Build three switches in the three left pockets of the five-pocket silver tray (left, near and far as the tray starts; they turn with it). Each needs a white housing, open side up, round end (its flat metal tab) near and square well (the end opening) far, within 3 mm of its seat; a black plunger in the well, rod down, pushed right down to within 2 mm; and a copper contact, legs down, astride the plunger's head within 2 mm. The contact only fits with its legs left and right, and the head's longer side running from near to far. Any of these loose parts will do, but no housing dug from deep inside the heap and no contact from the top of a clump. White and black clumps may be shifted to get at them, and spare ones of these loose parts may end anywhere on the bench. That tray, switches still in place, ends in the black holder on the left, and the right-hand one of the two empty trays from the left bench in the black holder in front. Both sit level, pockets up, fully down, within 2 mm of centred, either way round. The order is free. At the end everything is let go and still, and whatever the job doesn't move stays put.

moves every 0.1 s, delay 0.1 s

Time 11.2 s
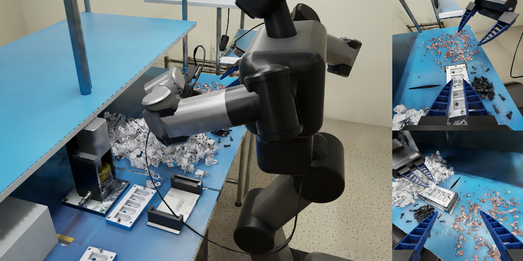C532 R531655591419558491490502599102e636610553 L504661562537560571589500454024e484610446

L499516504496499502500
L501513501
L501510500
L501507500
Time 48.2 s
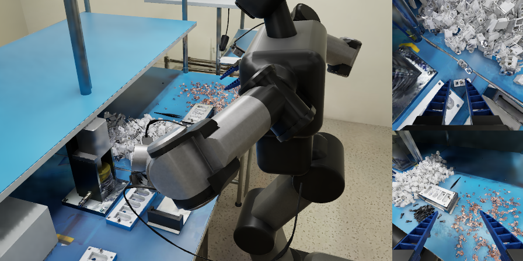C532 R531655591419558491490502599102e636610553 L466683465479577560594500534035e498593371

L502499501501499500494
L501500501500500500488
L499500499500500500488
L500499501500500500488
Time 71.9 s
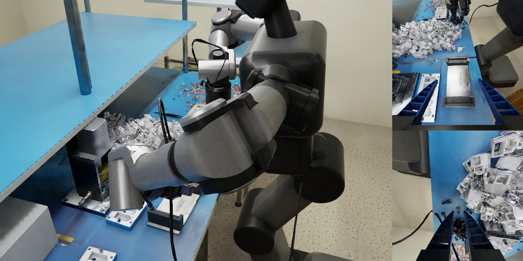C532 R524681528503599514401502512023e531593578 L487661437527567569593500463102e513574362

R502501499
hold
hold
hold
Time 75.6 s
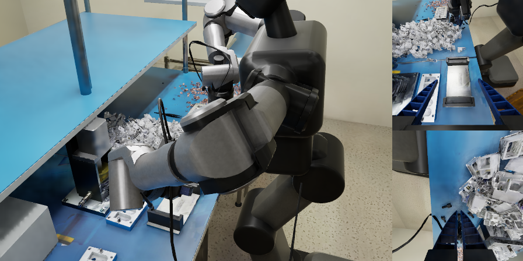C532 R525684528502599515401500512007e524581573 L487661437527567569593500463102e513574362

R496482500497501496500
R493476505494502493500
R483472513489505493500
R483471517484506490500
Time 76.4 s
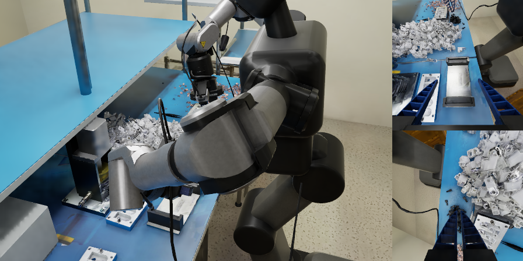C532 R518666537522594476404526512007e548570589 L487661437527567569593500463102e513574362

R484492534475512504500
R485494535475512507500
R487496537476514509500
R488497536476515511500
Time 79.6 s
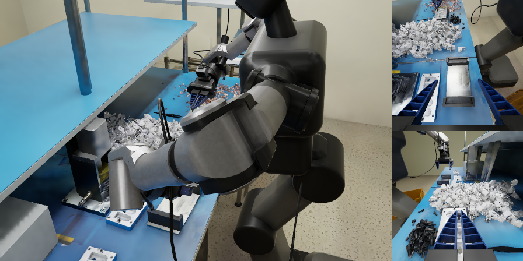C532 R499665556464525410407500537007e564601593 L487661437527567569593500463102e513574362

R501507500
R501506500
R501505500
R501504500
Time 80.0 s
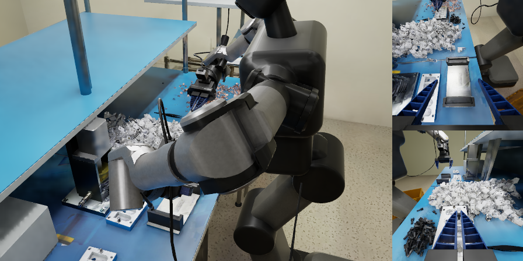C532 R499667556464525410407500537007e564603592 L487661437527567569593500463102e513574362

R501502500
hold
R501501500501500499514
R501501500501500499507
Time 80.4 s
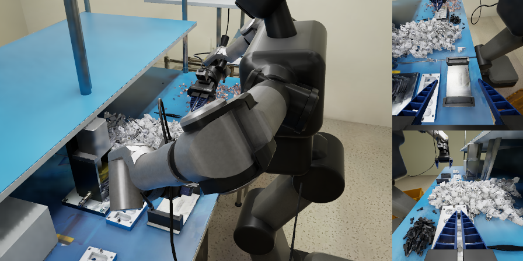C532 R499668556464526410407500537011e563604592 L487661437527567569593500463102e513574362

hold
hold
hold
hold
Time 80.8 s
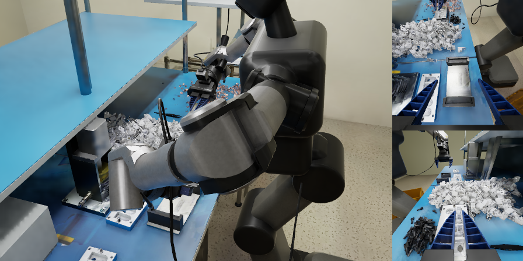C532 R500668556464526410407500537015e564603592 L487661437527567569593500463102e513574362

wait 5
R500497500
R500494501
R500490502
R500488503
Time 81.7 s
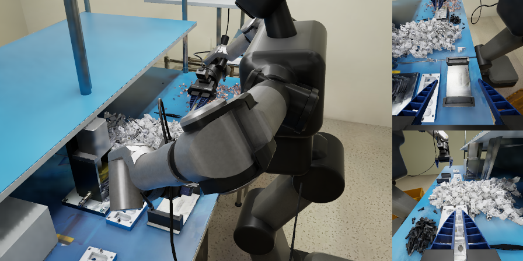C532 R500666556465527410407501537015e564601593 L487661437527567569593500463102e513574362

R505492496503497499509
R510498488506494497509
R518501479509491495506
R523502474512488494500
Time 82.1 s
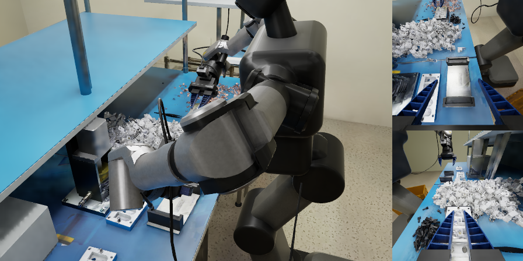C532 R503665554471534411405502532023e567595595 L487661437527567569593500463102e513574362

R528502470514487494500
R530504468515486494500
R532506468515486494500
R531507468516487495500
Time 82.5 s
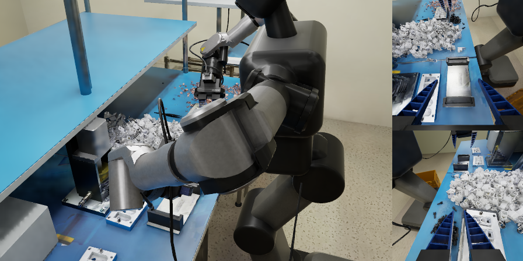C532 R515669542492556417401507515023e570583596 L487661437527567569593500463102e513574362

R533510471517488498500
R533512473518489500500
R530514481517490502500
R526514487515489505500e505497500
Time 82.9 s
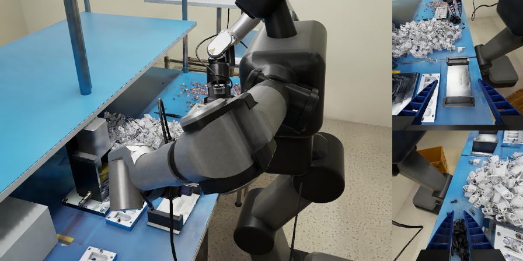C532 R529675533505577436400508502023e571576596 L487661437527567569593500463102e513574362

R520514495512492506500e506500501
R515511496508494505500
R512509500506496503500
R508505499504497502500
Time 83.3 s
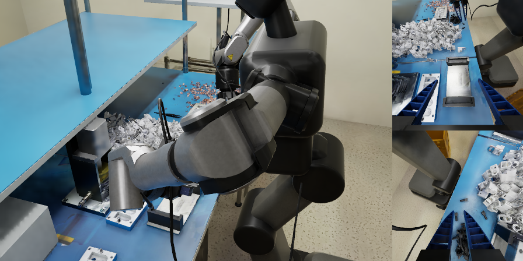C532 R536681532505587451400501492023e572575596 L487661437527567569593500463102e513574362

R504502500
hold
hold
hold
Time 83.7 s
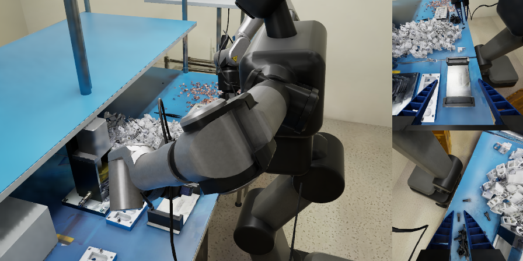C532 R537682531505588453400500490023e573575596 L487661437527567569593500463102e513574362

R500503501
R501505502
R501508502
R501509502
R501509501
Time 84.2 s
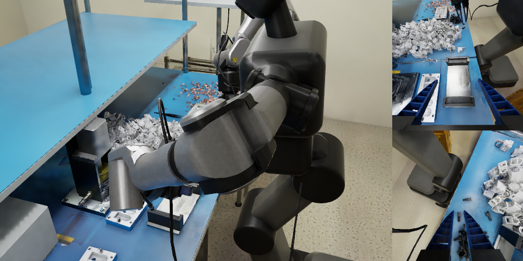C532 R537684532505588453401500490023e572576596 L487661437527567569593500463102e513574362

R501508501
R501506500
R500505500500501500500
R500504500
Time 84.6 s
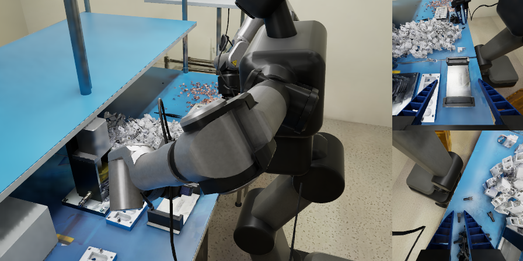C532 R537686532504588453400500490023e571578597 L487661437527567569593500463102e513574362

R501503500
R501502500
hold
R500501500500500500494
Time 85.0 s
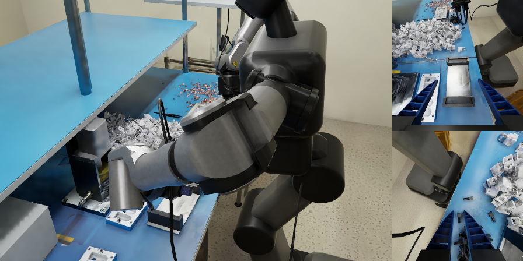C532 R537687532504588453400500491023e571578597 L487661437527567569593500463102e513574362

R500501500500500500494
R501501500500500500489
R501501500500500500490
R501500501500500500491
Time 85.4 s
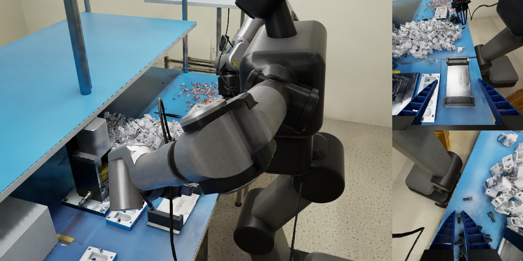C532 R537687532504588453400500491012e571578597 L487661437527567569593500463102e513574362

R501500501500500500493
R501498500500500500495
R501498500500500500495
R501499500500500500495
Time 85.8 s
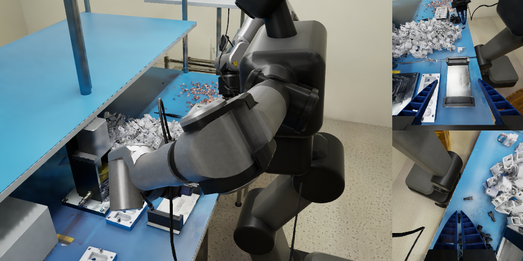C532 R537687532504588453400500491007e572578597 L487661437527567569593500463102e513574362

R500499500500500500504
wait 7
R499497500
R500495500
R499493500
R499492500
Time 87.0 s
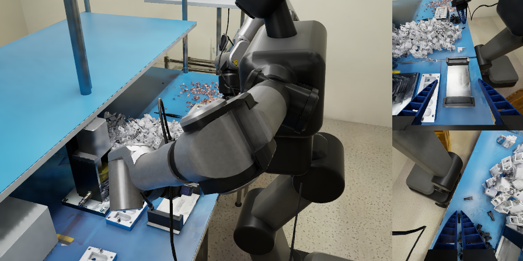C532 R538685533504588453400500491007e572577597 L487661437527567569593500463102e513574362

R499490500
R500488500
R508487507498505498500
R516488514496510496500
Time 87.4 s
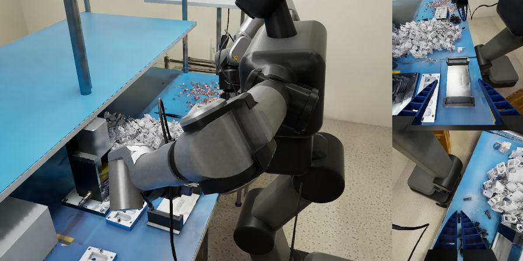C532 R538680533504588453400500492007e576573596 L487661437527567569593500463102e513574362

R520493527496519495500
R520497537497525495500
R517502546499528496500
R513506549501530497500
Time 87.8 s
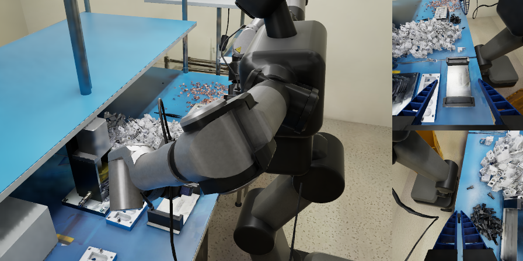C532 R545677543495584447402506519007e588564594 L487661437527567569593500463102e513574362

R510509551503530499500
R509509551505529500500
R508509544506525500500
R506509537505521500500
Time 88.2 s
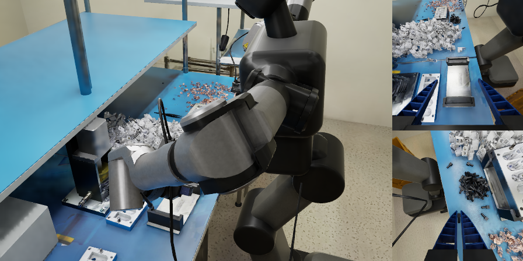C532 R547679562474586456418504557007e596558590 L487661437527567569593500463102e513574362

R504509527504515500500e498496499
R503509522505511500500e495497500
R505511510502506498500
R503511502
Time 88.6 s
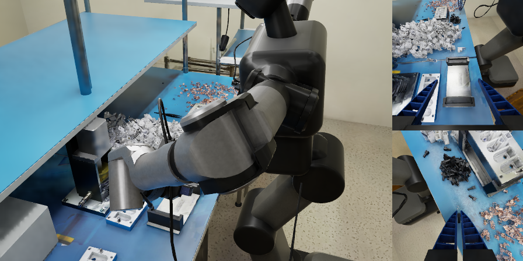C532 R548682573465588468432500573007e597557589 L487661437527567569593500463102e513574362

R501508501
R501506501
R501504501
R501503501
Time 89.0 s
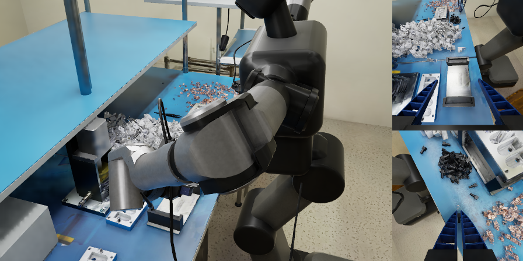C532 R548685573466588468432501574007e595558590 L487661437527567569593500463102e513574362

R501502502
R500501502
hold
hold
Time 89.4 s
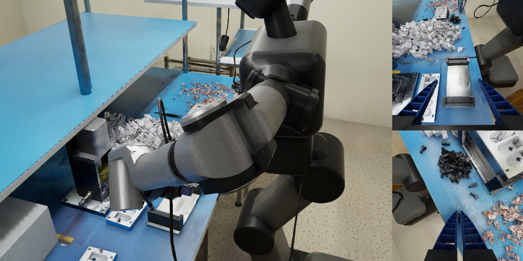C532 R548685573466588468432501574007e595559590 L487661437527567569593500463102e513574362

hold
R500501501501500500514
R500501500501500500513
R501500499500500500508
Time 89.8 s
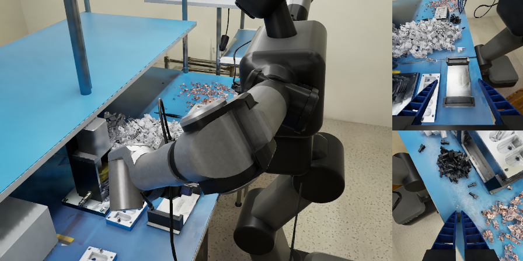C532 R548686573466589469432500574019e595559590 L487661437527567569593500463102e513574362

hold
hold
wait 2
R500499500
R500497500
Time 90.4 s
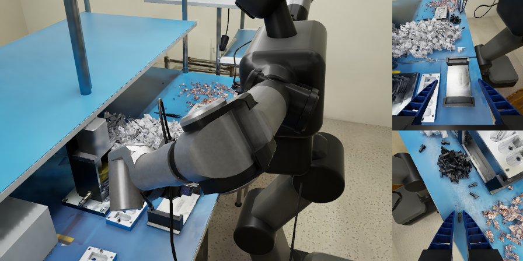C532 R548686573466588469432500574019e595559590 L487661437527567569593500463102e513574362

R500496499
R501493499
R501490499
R499491498498498498505
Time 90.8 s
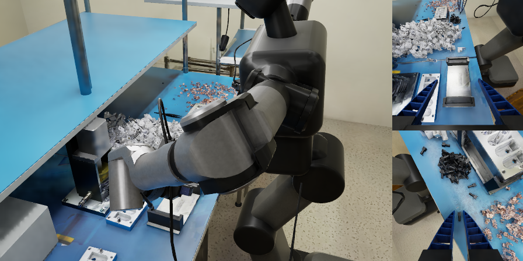C532 R548683573466588469432500574019e596557589 L487661437527567569593500463102e513574362

R498494496497496496505
R497496498498494492500
R497497497499494488500
R496498499502494486500
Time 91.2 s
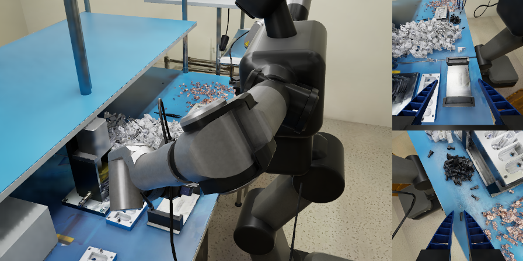C532 R548681572477590464429510570023e594556590 L487661437527567569593500463102e513574362

R496499499504495485500
R495500499509496484500
R495500498512496484500
R494499496516497485500
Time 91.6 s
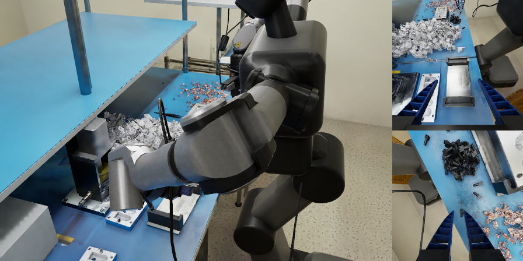C532 R549681573502596473430521568023e589562593 L487661437527567569593500463102e513574362

R493500496518498487500
R494500495519497491500
R495501496520497493500e476547506
R497501495517498495500e478543503
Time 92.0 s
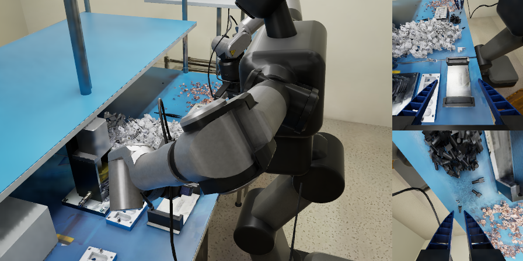C532 R549681574521598503433513573023e580574596 L487661437527567569593500463102e513574362

R499504493513499498500
R500503496510498499500
R500502496506498499500
R499500499503499500500
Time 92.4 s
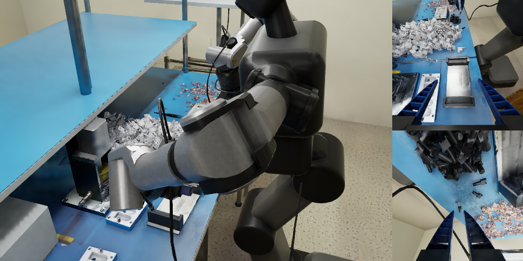C532 R549682573525594521433501574023e572586597 L487661437527567569593500463102e513574362

hold
hold
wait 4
R500502501
R500505502
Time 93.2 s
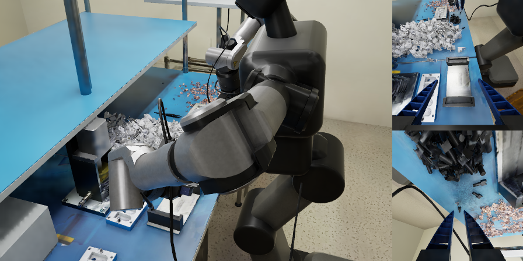C532 R548682573525594523432500574023e569585596 L487661437527567569593500463102e513574362

R501508502
R501509501500499499500e491498499
R501509500e489496499
R500507501
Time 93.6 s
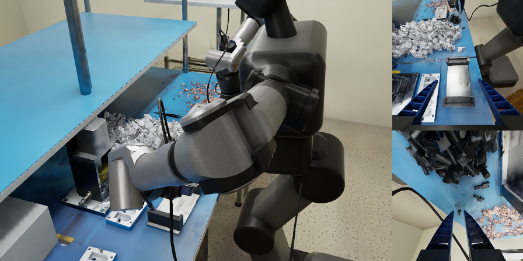C532 R548685574525594523432500573023e568586596 L487661437527567569593500463102e513574362

R500505500
R500504500
R500503500
R501503500e492494499
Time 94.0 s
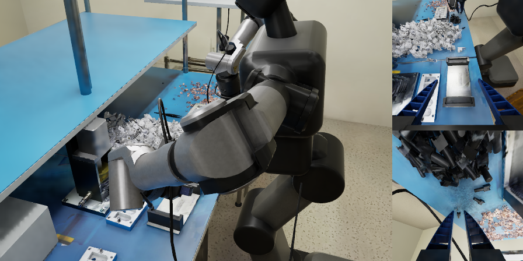C532 R548686574524594523432500573023e567585596 L487661437527567569593500463102e513574362

R501502499e492493499
hold
R500501501500500500494
R500501500500500500494
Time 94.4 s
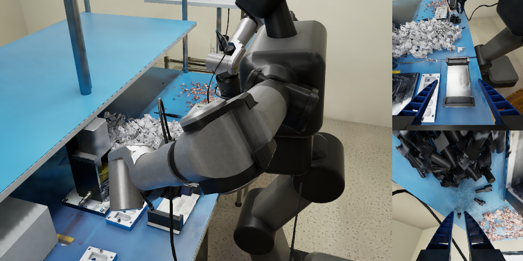C532 R548687574525594523431500573022e565584596 L487661437527567569593500463102e513574362

R500501500500500500489
R501501499500500499490
R501501499500500499492
R501501499500500500494
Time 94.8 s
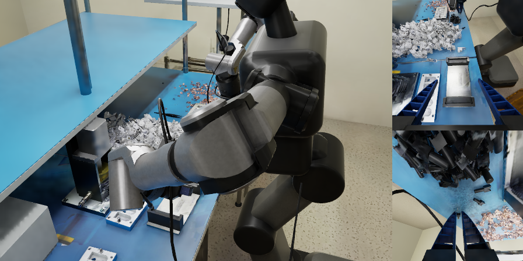C532 R548687574524594524431499573010e565584596 L487661437527567569593500463102e513574362

R501501499500500500495
R501501499499500500495
R501501499499500499495
R501501499500500499495
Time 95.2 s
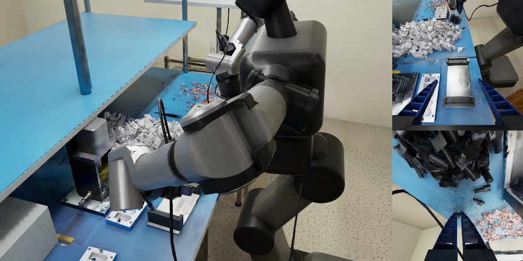C532 R548687574524594524431500573007e565584596 L487661437527567569593500463102e513574362

R501501499500500500504
hold
hold
hold
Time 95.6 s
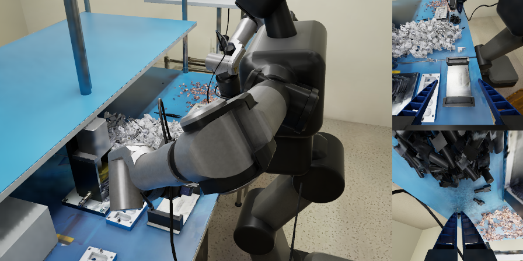C532 R548687574524594524431499573007e565584596 L487661437527567569593500463102e513574362

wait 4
R501498498
R500496498
R498493498
R497491499
R496489498e494487499
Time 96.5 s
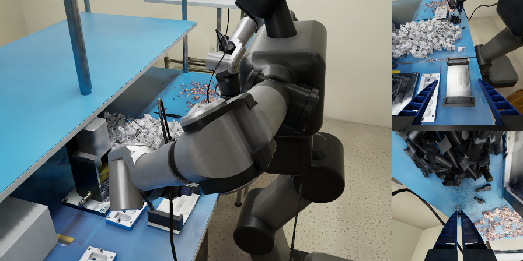C532 R548685573525594523431500573007e565582596 L487661437527567569593500463102e513574362

R496487498e493485498
R490489500494499500500
R486492500487499500500
R478489503483500502500
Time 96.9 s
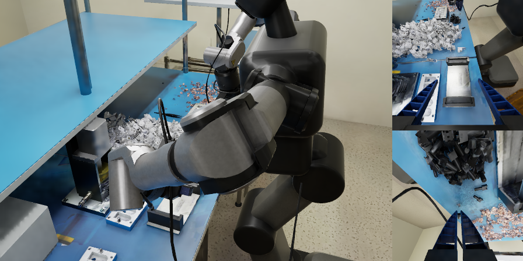C532 R546681571526595516430507571007e565577596 L487661437527567569593500463102e513574362

R475486503479499503500
R471483505477499506500
R470482505476499508500
R471482506477499510500
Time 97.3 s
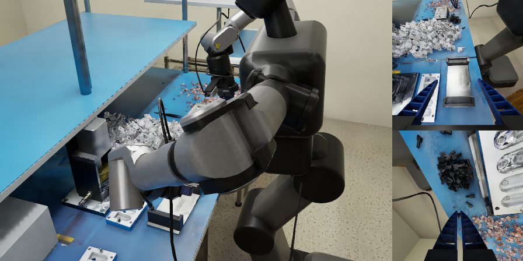C532 R537675570521596484426526562007e573571596 L487661437527567569593500463102e513574362

R471482506477500511500
R472483506477500514500
R473484506478499516500
R474487507479500517500
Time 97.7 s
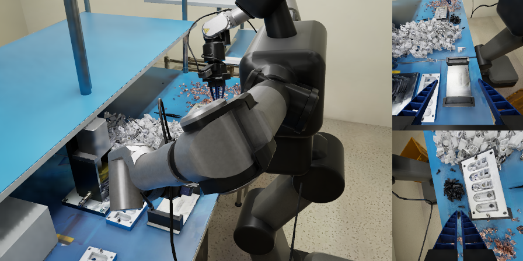C532 R525667570504587450418531547007e575571596 L487661437527567569593500463102e513574362

R474489507479500519500
R475493508481501521500
R476495509483501521500
R481499508487501518500
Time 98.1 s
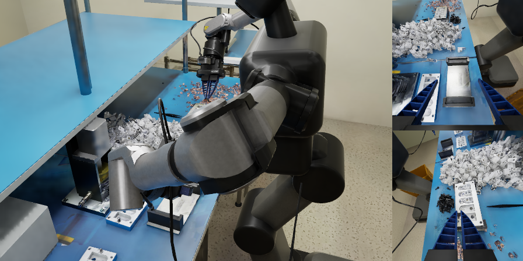C532 R513661572482565427409517538007e574578597 L487661437527567569593500463102e513574362

R483501508489502516500
R489502506492501513500
R492503506495501509500
R495504500496501505500
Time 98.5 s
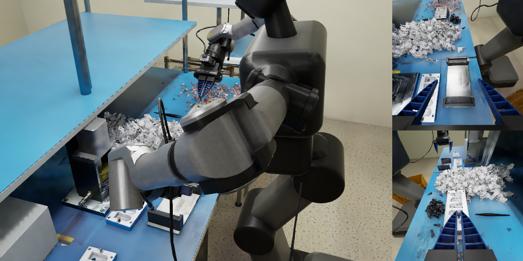C532 R507661575469549419407502537007e570589596 L487661437527567569593500463102e513574362

R496507495495501503500
R498505495497500501500
R499502498
hold
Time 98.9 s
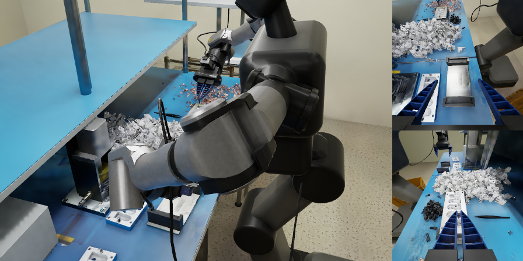C532 R506663574466544417407500537007e568594595 L487661437527567569593500463102e513574362

hold
hold
R497499496498499501500
R496499492496498502500
R493499485493499503500
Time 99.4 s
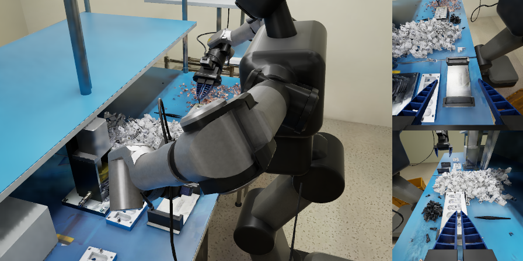C532 R506663573467542416407500537007e568595595 L487661437527567569593500463102e513574362

R492499482491500504500
R494502482494500502500
R495503484
R496502487
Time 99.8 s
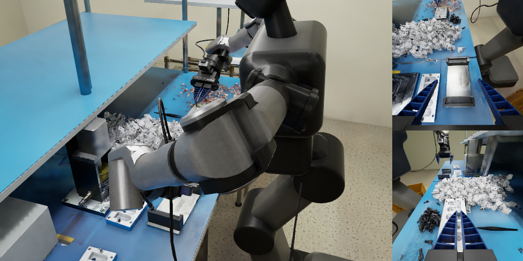C532 R503663566466534412407500536007e566599594 L487661437527567569593500463102e513574362

R498503492
R499504496
R500505498
R500507499
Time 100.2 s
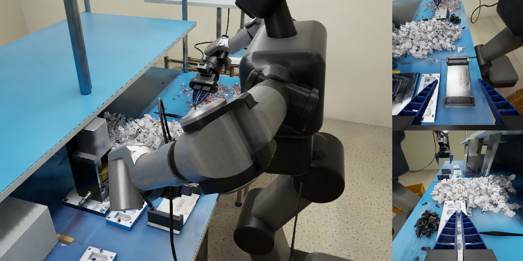C532 R502665563466534412407500536007e566599594 L487661437527567569593500463102e513574362

R500508500
R501507500
R501506500
R501505500
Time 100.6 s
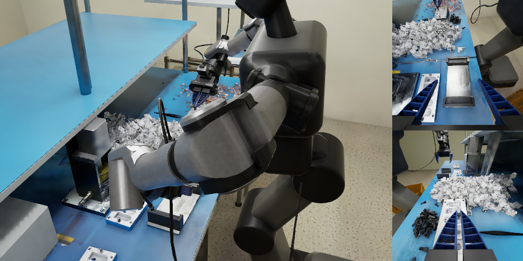C532 R502667563466534412407500536007e565601593 L487661437527567569593500463102e513574362

R501504499
R501503499
R501502500
R501502500500500500514
